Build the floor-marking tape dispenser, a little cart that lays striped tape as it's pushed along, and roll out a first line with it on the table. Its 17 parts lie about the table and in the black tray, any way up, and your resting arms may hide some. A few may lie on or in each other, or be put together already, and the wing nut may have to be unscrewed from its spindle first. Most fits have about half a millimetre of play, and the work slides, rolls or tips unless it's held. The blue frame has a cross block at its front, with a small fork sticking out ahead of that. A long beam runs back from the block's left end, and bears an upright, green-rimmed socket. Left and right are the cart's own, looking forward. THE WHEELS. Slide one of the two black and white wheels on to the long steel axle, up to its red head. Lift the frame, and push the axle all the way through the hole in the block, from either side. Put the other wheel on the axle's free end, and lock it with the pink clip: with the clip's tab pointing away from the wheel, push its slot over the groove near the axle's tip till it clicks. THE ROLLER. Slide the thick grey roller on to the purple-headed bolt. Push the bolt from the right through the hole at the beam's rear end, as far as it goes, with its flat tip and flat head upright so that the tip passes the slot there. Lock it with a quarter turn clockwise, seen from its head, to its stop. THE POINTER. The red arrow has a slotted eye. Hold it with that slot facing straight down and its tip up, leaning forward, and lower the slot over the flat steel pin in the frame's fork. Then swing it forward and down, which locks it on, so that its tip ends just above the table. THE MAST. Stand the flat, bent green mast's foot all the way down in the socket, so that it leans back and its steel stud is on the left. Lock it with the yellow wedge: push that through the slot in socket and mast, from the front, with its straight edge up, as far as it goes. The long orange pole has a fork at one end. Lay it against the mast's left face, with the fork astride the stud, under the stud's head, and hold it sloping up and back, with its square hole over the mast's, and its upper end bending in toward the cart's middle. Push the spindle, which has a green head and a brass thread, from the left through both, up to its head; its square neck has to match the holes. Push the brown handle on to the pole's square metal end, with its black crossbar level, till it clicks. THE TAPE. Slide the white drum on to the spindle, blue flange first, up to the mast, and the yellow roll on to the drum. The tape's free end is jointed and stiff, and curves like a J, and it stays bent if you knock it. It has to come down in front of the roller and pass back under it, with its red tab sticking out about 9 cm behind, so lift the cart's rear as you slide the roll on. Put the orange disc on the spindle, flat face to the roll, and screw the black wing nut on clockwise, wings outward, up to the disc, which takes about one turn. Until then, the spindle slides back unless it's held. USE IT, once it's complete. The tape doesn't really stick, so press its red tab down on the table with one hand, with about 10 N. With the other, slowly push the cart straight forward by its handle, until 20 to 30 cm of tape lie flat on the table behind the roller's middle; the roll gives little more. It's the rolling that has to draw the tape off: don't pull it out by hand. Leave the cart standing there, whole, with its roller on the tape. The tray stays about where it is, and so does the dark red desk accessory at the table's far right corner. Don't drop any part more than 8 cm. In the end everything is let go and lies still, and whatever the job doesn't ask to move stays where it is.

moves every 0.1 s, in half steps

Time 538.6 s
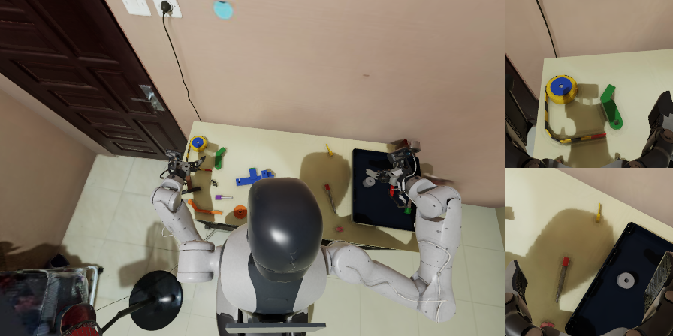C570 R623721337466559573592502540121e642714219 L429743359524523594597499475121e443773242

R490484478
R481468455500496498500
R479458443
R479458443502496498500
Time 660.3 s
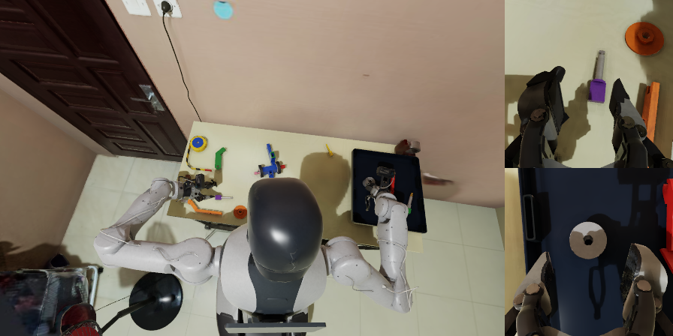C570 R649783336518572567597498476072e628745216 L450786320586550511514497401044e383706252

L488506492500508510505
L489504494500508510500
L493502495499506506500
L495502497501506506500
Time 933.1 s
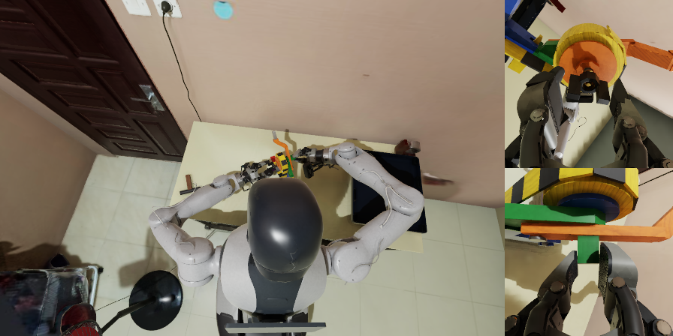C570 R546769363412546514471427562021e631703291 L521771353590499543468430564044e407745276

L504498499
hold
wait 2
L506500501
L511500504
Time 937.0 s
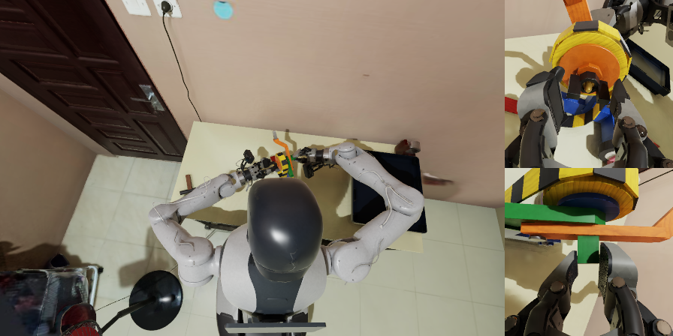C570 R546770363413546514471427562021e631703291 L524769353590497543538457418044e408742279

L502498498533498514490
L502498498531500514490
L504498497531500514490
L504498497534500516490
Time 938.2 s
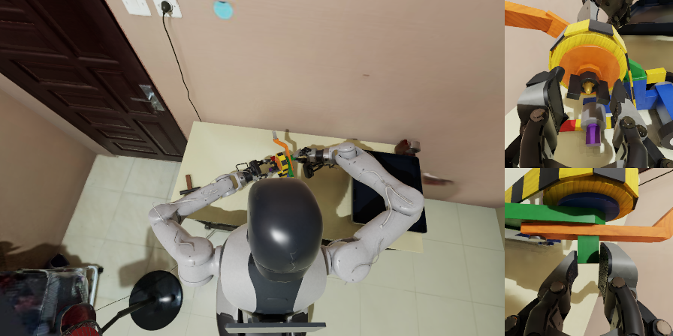C570 R546770363413546514471427562021e631703291 L524769352590497543542522412044e408742279

hold
hold
L502500500513500506490
L504500497529498513490
L504500497534498516490
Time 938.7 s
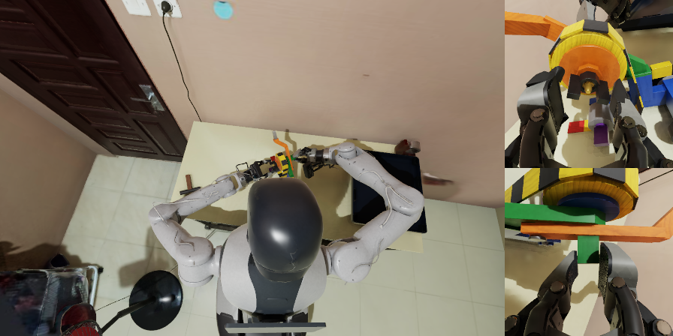C570 R546770363413546514471427562021e631703291 L524769352590496543542533415044e408742279

L504500497532500516490
L502500498534500516490
L502500498533500514490
L502500498533500514490
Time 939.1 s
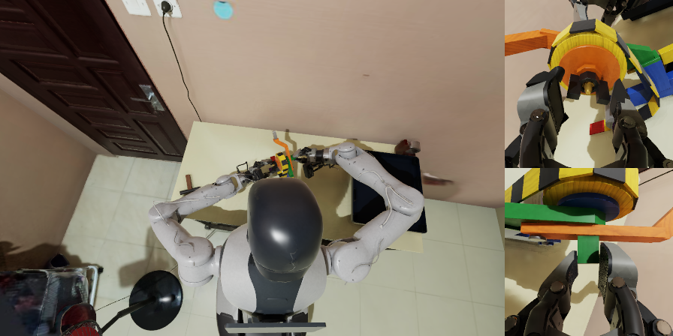C570 R546770363413546514471427562021e631703291 L525769351590496543537560429044e408741280

L502500498534500516490
L502500498532500516490
L502500498532500516490e500502498
L502500498531500514490e502504498
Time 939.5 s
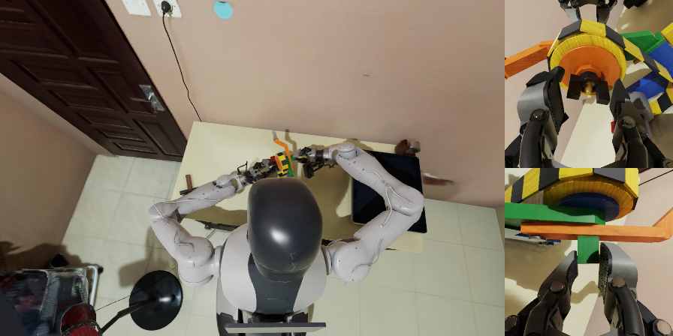C570 R546770363413546514471427562021e631703291 L525769351591497542528579446044e407740281

L502500498531500514490
L502502500531500514490
L502502500531500514490
L502502500531498514490
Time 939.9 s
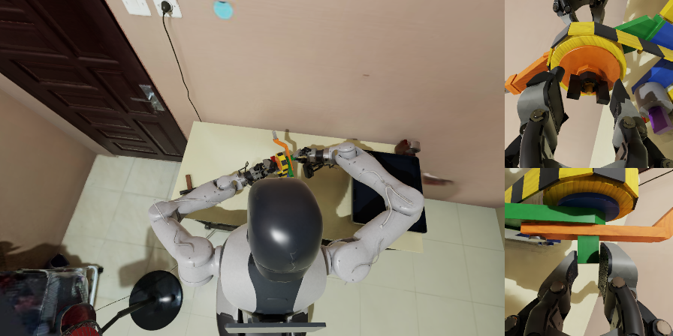C570 R546770363413546514471427562021e631703291 L525770351591496542519592466044e408740281

L502502500532498516490
L502502500532500516490
L502502500531500514490
L502502500531500514490
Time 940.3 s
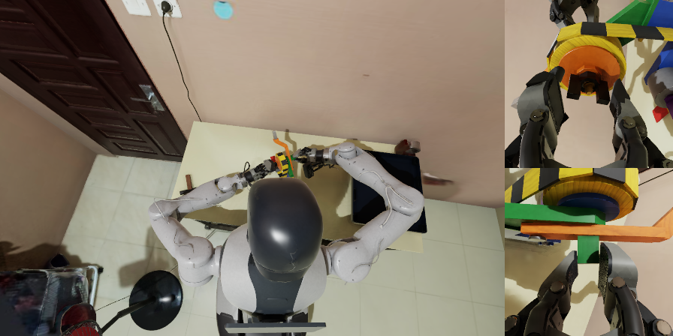C570 R546770363413546514471427562021e631703291 L525770351591497542509599489044e408739282

L502502500532500516490
L502502500534500516490
L502502500531500514490e501506496
L502502500531500514490e501506496
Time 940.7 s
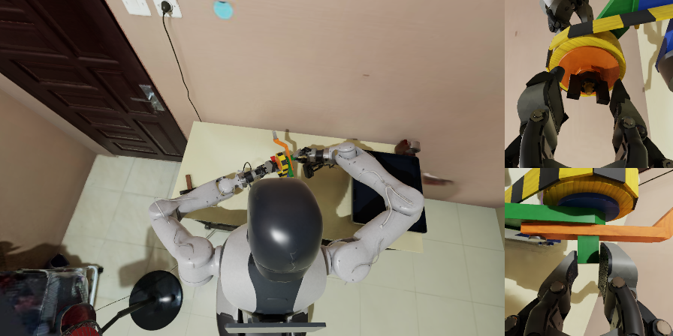C570 R546770363413546514471427562021e631703291 L525771351591497542497599513044e408739283

L502500500531498514490
L502502500531498514490
L502502500531500514490
L502502500531500514490
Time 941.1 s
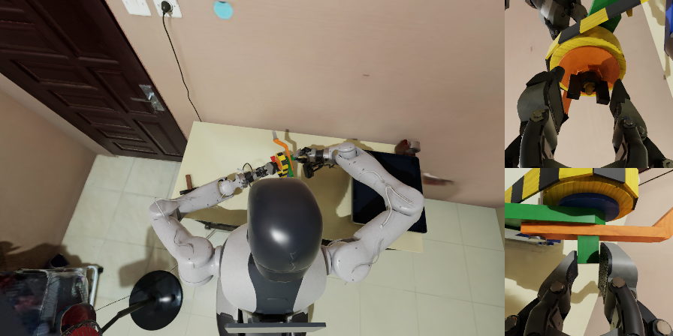C570 R546770363413546514471427562021e631703291 L525771351591497542488594532044e408739283

L502502502532500516490
L502502502532500516490
L502502502531500514490
L502502502531498514490
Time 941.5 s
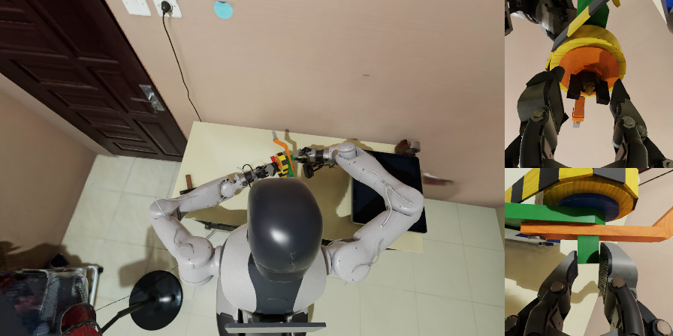C570 R546770363413546514471427562021e631703291 L525771351591497542477580556044e408739283

L500502502532498516490
L500500500500500500490
L500500500500500500490
L500500500509500504490
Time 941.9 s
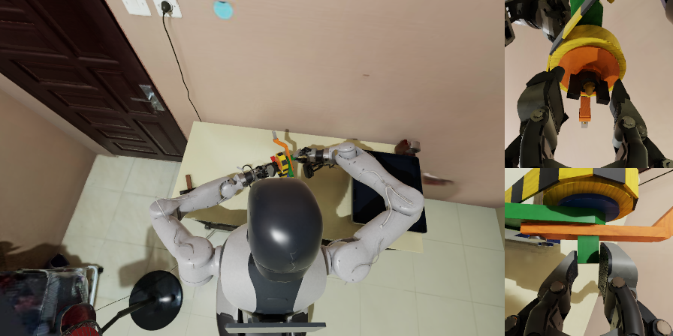C570 R546770363413546514471427562021e631703291 L525771352591497542473574562044e408739283

hold
hold
hold
L500500500509500504490
L498502500518500509490
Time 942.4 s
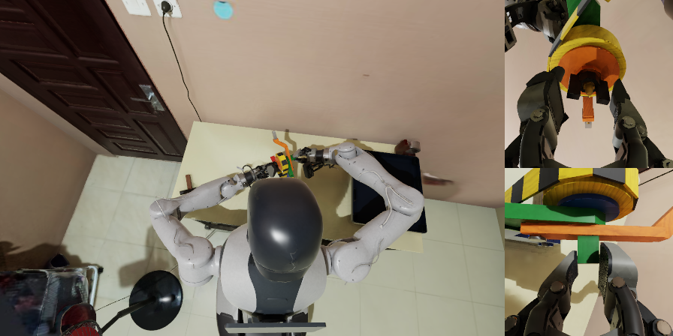C570 R546770363413546514471427562021e631703291 L525771352591497542472571564044e408739283

L498502500520500510490
L500502502523500512490
L500502502523500514490
L500502502523500514490
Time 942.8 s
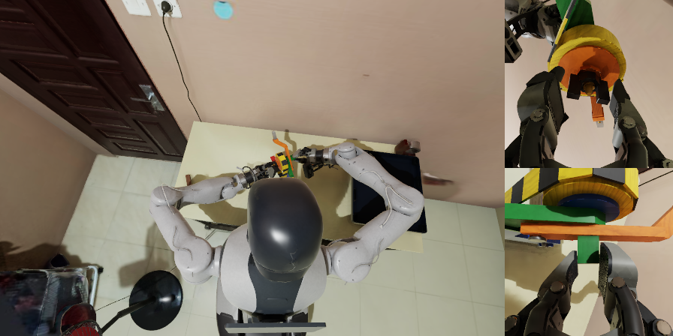C570 R546769363412546514471427562021e631703291 L525772352590497543466557575043e411726295

L500502502523500514490
L500502502523500512490
L500500502514502508490
L500502502505502505490e512482512
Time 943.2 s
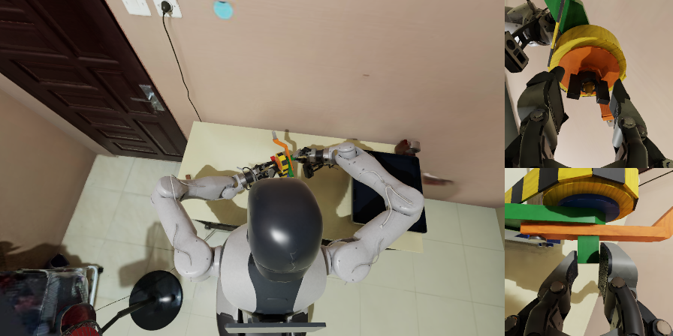C570 R546769363412546514471427562021e631703291 L525772352590497542463546581043e416717301

hold
hold
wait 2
L498500500
L498500498
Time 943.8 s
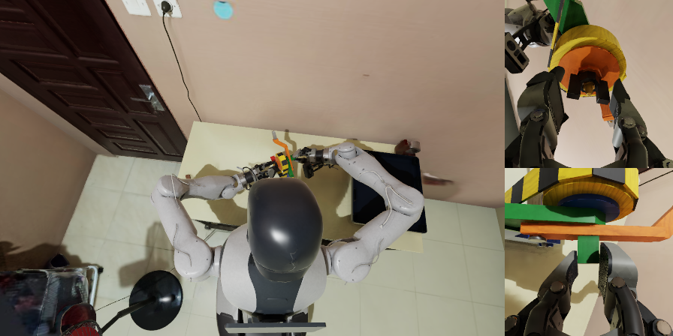C570 R546769363412546514471427562021e631703291 L525772352591498542463546581043e417717302

L498500498500500500516
L498500498500500500516e510486508
L498502500500500500514e510486510
hold
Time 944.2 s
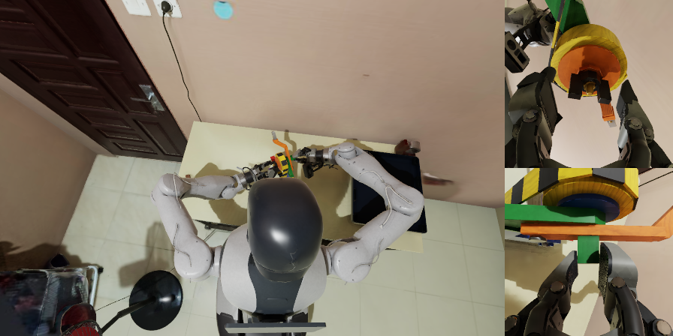C570 R546769363412546514471427561021e631703291 L525771351591497542464546581058e418715303

hold
L496502503
L496502503
L499496504484500493500
L502490508471500487500
L499490506442502472500
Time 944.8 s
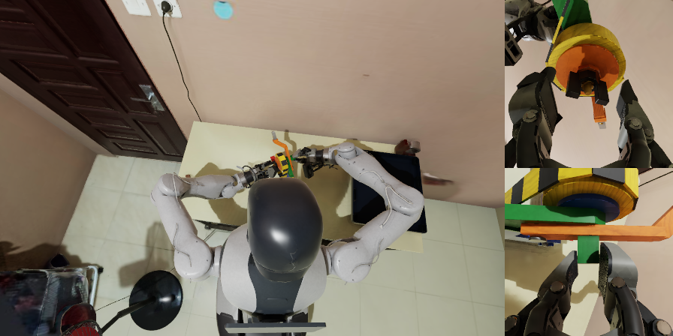C570 R546769363412546514471427561021e631703291 L525771352591498542468562572058e418715303

L500494502415502459500e496498499
L498500500406502455500e495504495
L502500498408504455500
L498500500408502455500
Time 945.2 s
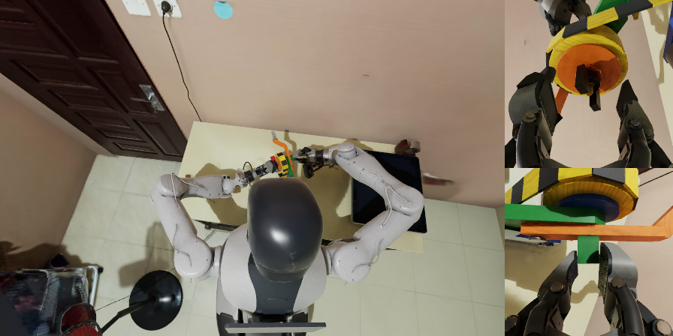C570 R546769363412546514471427561021e631703291 L525771352591497542496599515058e416716301

L496500503406502455500e472534473
L498496500399504452500e464548460
L494492503396502449500
L494490503398500448500
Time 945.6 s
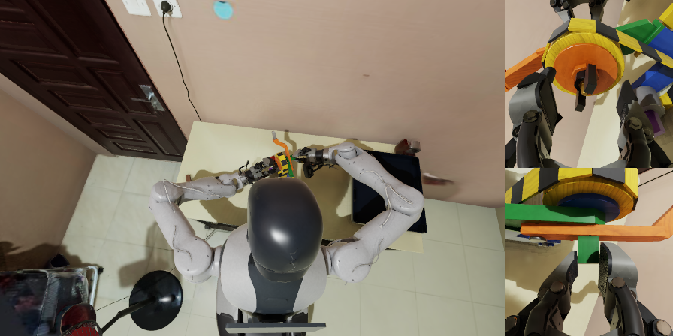C570 R546769363412546514471427561021e631703291 L526771352591498541523586455058e412722297

L494494503405500451500
L496496501407500453500
L496498503408500455500e488542468
L496498503406502455500e490542467
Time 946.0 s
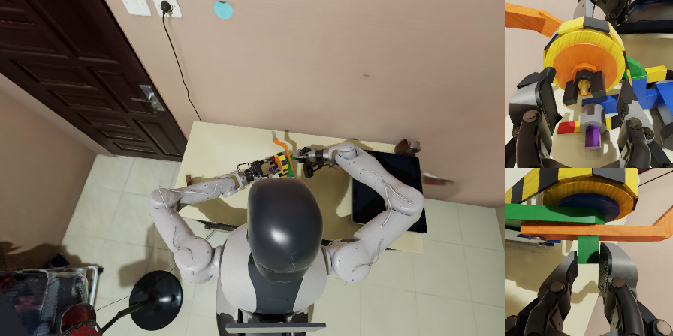C570 R546769363412546514471427561021e631703291 L526770351591497542542515410058e409729291

L495498505405500453500
L493498505448498473460
L496500503489498494460
L498500500500500500460
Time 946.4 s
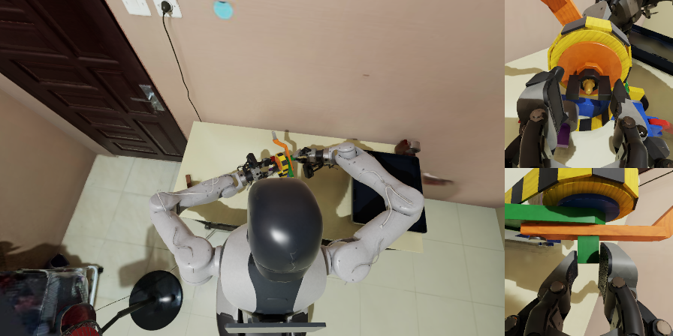C570 R546769363412546514471427562021e631703291 L525770352590496543542480412044e409732289

L498500500500500500460
L498500500500500500460
L498500500500500500460
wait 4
L500500500518500509490
L500500500536498516490
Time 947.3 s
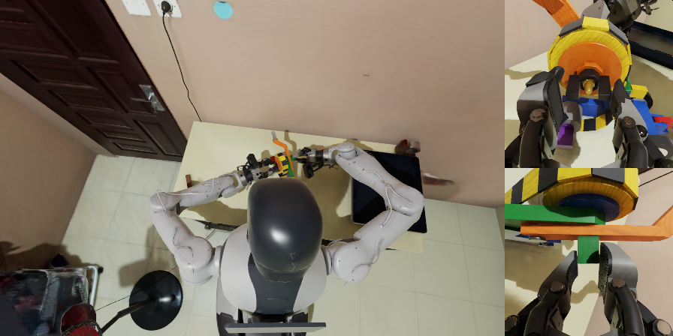C570 R546769363412546514471427562021e631703291 L525770352590496543543489410044e409732289

L500500500540498519490
L502500500541498521490
L502500500543498520490
L502502500543500520490
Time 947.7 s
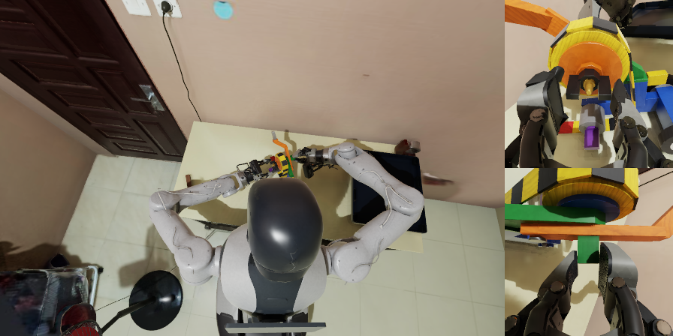C570 R546769363412546514471427561021e631703291 L525769352590495543543524413044e409731290

L502502500543500520490
L500500500500500500490
L500500500500500500490
L500500500511500504490
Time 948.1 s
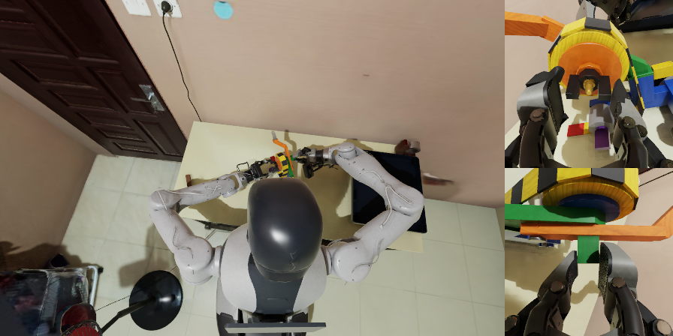C570 R546769363412546514471427561021e631703291 L525769352590495543541535416044e409730290

L500500500507500503490
hold
hold
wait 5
L500500500500500500514
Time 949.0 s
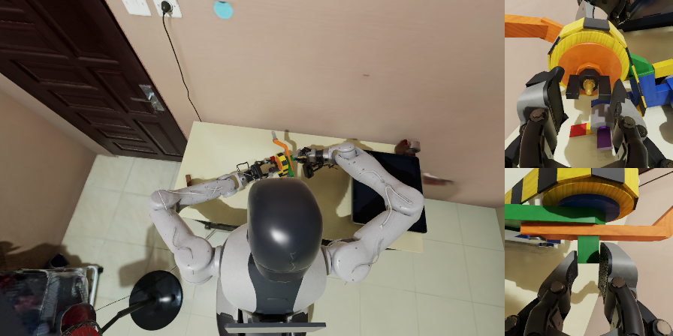C570 R546769363412546514471427561021e631703291 L525769352590495542541536416044e409730291

L500500500500500500513
L500500500500500500511
hold
hold
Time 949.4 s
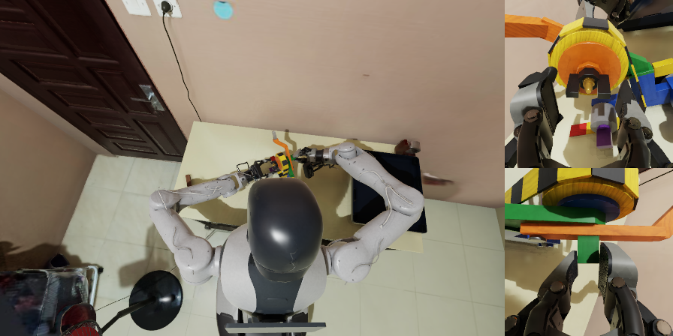C570 R546770363413546514471427562021e631703291 L525769352590495542541536416056e409730290

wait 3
L500500500
L478502490
L457502480
L442506474499502504500
L437506471500506508500
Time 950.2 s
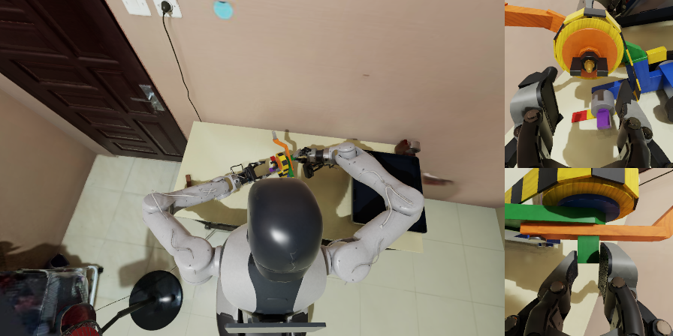C570 R546770363413546514471427562021e631703290 L516770348591497541539537416056e403727286

R505484485514498508490 L431508483503514516500
R513468471529498515490 L431510489505520524500
R497470476523484516490 L429510499507520527500e469464475
R478480490512472512490 L427510500507520527500e475470476
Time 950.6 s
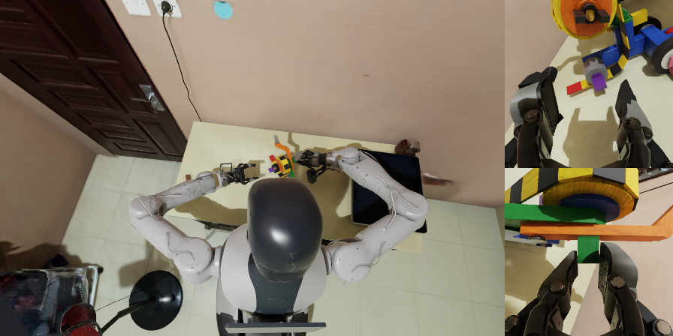C570 R546765359408537512473417548021e633704288 L503773345596512527519544412056e397719281

R458490502505464505490 L427508500507520527500
R451496507502460502490 L427508500507522527500
R443498511502462502490 L427510500507522527500
R440498516500466502490 L427510502507520527500
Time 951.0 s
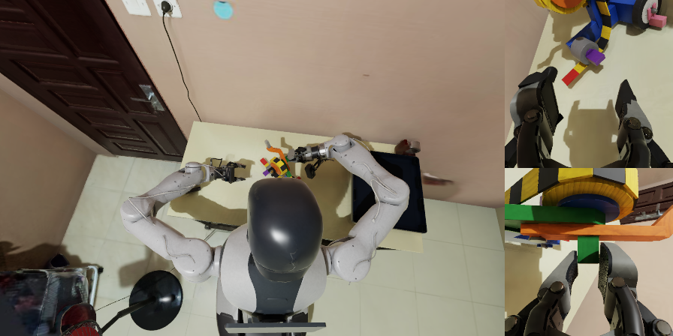C570 R537765360407535488463415538021e621705301 L488776343595530512495550413056e394713279

R440498526500478502490 L429510499505520527500
R440498536502492502490 L429510499505522527500
R442498540 L429510499507522527500
R444498537 L429510499507522527500e498488500
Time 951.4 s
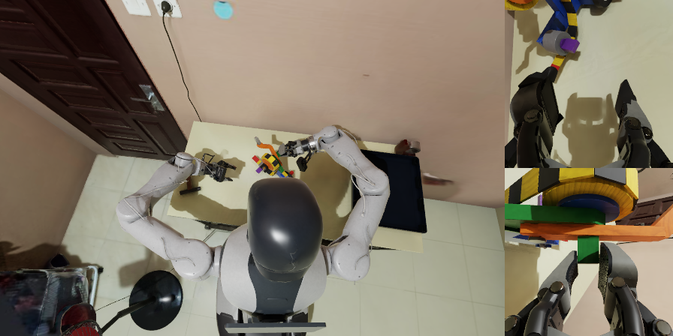C570 R528765366408535483461415535021e609708309 L475778342589546499474550417056e393708279

R444498537 L428510498505522527500e500490502
R444498537 L431510499505520527500
R462498534498512500490 L431510499507522527495
R479498530498524500490 L432510497507524527495
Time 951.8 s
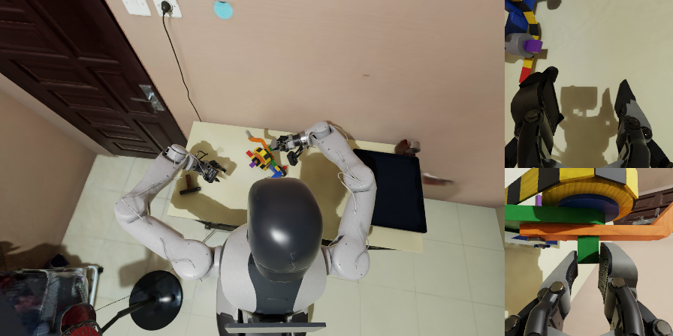C570 R518765374407536488463415538021e601710312 L458782340575565486448544427053e393705280

R512496518500532500490 L432510497505522527500
R530494508500538502490 L432510497505522527500
R539492501500538502490 L432512497505524527500
R540490496500538502490 L432510497505524527500
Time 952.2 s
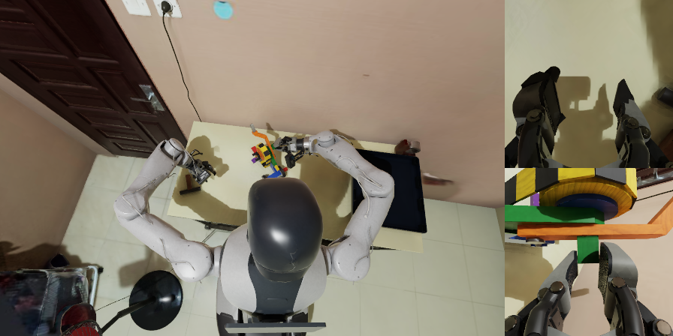C570 R523766377408536514474416547021e614707306 L443784339557579478429534439051e395701282

R537490493500538502490 L432510497505524527500
R537490491500538502490 L432510497505524527500
R534490487500538502490 L432512497505522527500
R534490485500540502490 L432512495505522527500
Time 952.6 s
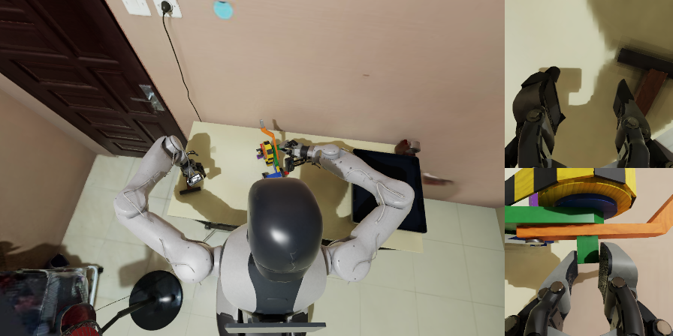C570 R530766376416537540488416552021e626705296 L428787338536589473414520453051e396698284

R532492484500540500490 L432510495505524527500
R527492481500534500490 L440508495505522524500
R515492485500520502490 L465506497503514514500
R513494491498516502490 L471506495500512512495
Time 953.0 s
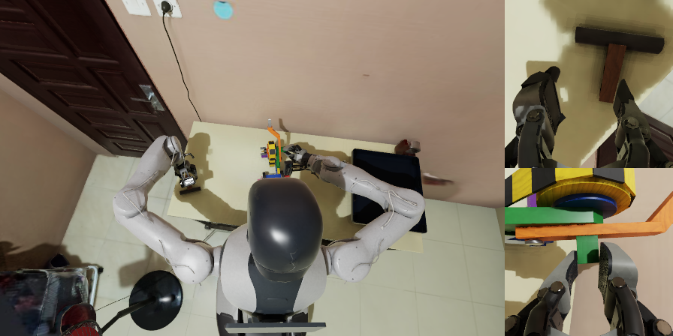C570 R535766373427538556498416554021e633705289 L417789337519594472407508464050e396695284

R514496497496518503490 L469506496501514514495e507480507
R511496496496518503490 L471506497503512514500e507476507
R509494496498514502490 L477504496502510512500
R506494497498510502490 L483502497502508508500
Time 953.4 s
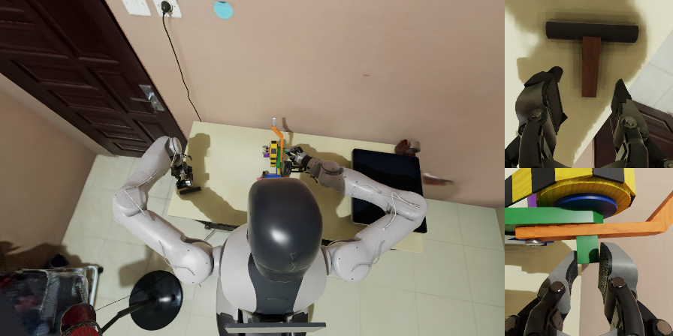C570 R538767372433540563505418557021e634705287 L411790336509596472404500471047e397692284

R503500504494504501490 L494502499501506504500
R501504506490502502490
R500502508491500504490
R497500507493500503490 Le507486507
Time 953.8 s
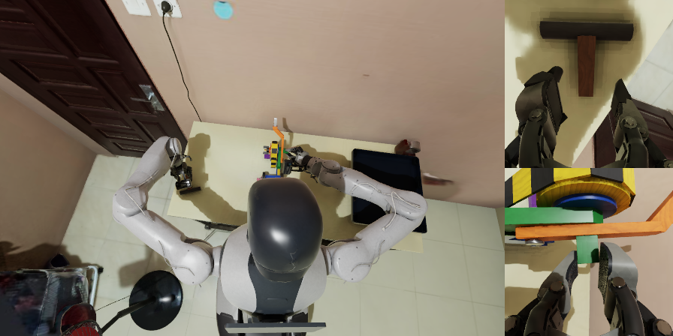C570 R538769372434544561507423563021e634705287 L410790336508596473404500472047e397692284

R497500507492500502490 Le510484508
R497504507490500502490
R499502504492500502490
hold
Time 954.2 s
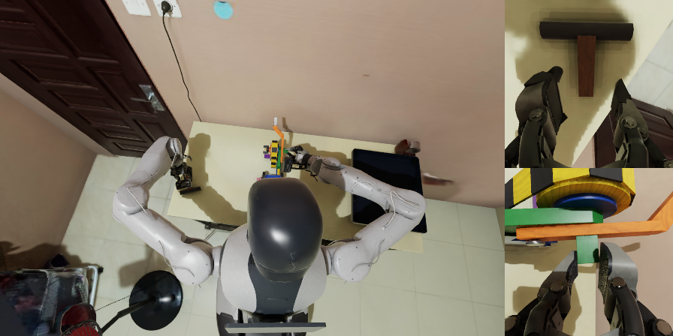C570 R539770373434547559508426567021e633705288 L410790336507596473404499473047e398690285

hold
hold
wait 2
L503524495
L503542493
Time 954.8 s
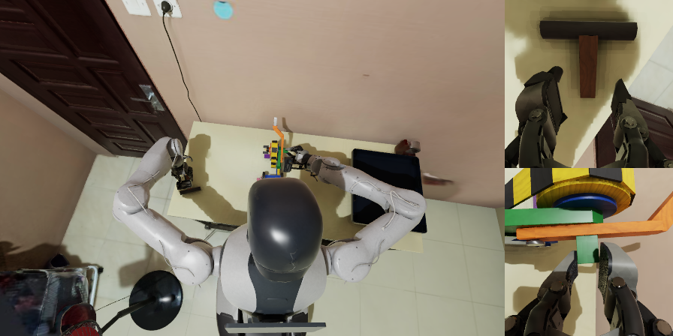C570 R538770373434547558508427567021e633705288 L410793336507596473404500473047e398691286

L502540489498498498500
L501534494
L501530496
L501528494
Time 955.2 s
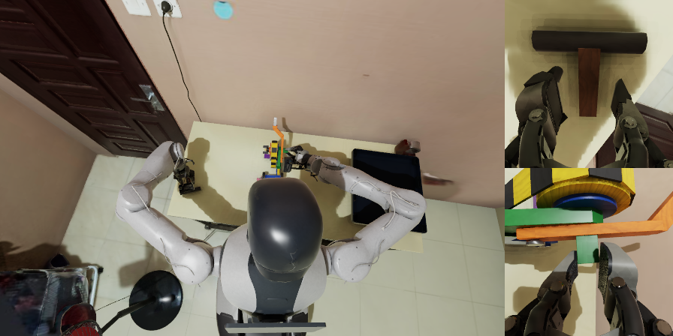C570 R538770373434547558508427567021e633705288 L411800335508596472404500473047e399694287

L499518496
L500514498
L500514500
L500514498
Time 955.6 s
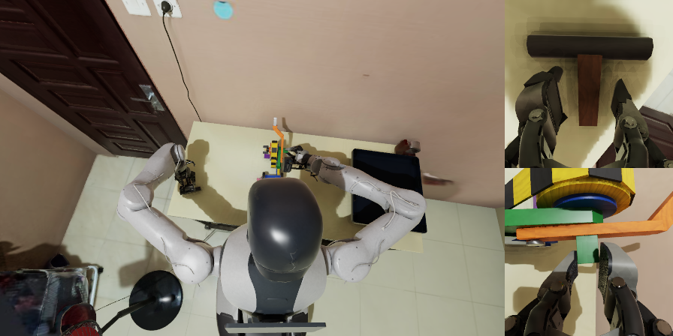C570 R538770373434547558508427567021e633705288 L411803334508596472404500473047e399695288

L498514498
L498516500e508502509
L498512500
L496504499498500502460
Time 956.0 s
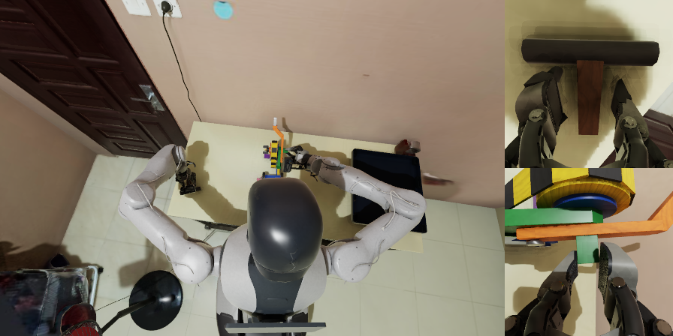C570 R538770373434547558508427567021e633705288 L411805334508596472404500473040e400696289

L496500501500500502460
L498500500500500500467
L498500500500500500478
L498500498500498500478
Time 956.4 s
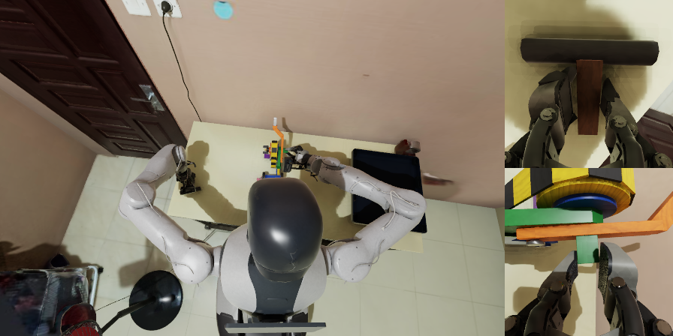C570 R538770373434547558508427567021e633705288 L411805334508596472404500473023e400696289

L498500498500498500478
hold
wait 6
L500478502
L500454502
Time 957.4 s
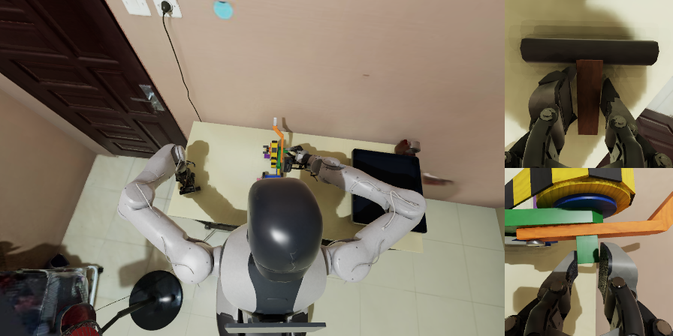C570 R538770373434547558508427567021e633705288 L411802333508596472404500472023e399695288

L499442504
L499444504
L498466502
L498488502
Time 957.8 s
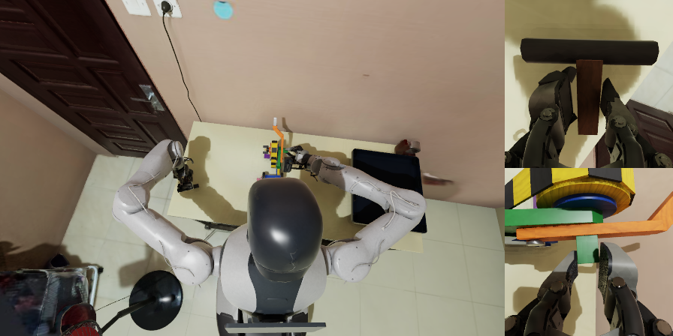C570 R538770373434547558508427567021e633705288 L411794334508596473404500472023e398690286

hold
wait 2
L521488514499486496490
L543476532500472490490
L553468545504468487490
